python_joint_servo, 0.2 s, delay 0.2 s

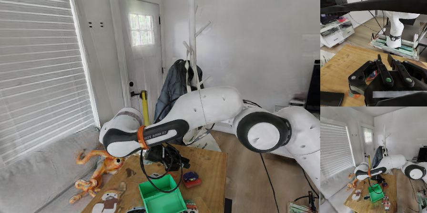R joints 4 42 18 -63 -25 42 -12, 476 47 135, -78 -45 -43, -49 87 -3, 26. Camera 250 569 597, 50 -79 -36, -86 -51 -6
arm.servo_j([0.074, 0.726, 0.312, -1.106, -0.443, 0.729, -0.205])
arm.gripper.move(0.026)

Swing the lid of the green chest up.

arm.servo_j([0.107, 0.545, 0.412, -1.431, -0.658, 0.935, -0.430])
